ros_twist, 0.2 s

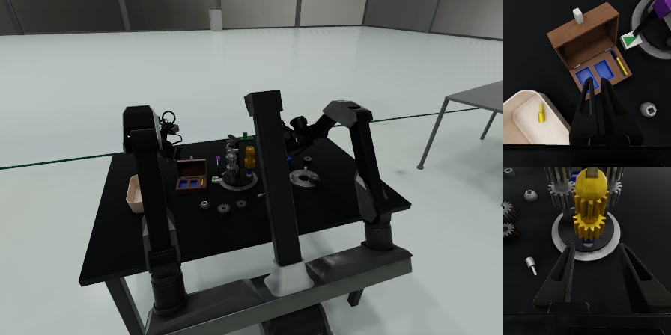R 416 -104 135, 26 89 -37, 96 -27 3, 43. L 440 265 161, 50 -44 -74, -66 -75 1, 7. Camera -512 246 680, 81 -25 -53, -29 -96 0

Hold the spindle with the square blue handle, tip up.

right_twist: {linear: {x: 0.014, y: 0.056, z: -0.116}, angular: {x: 0.22, y: -0.06, z: 0.20}}
right_gripper: {position: 0.044}
left_twist: {linear: {x: -0.019, y: -0.129, z: 0.063}, angular: {x: -0.21, y: -0.18, z: -0.04}}
left_gripper: {position: 0.006}
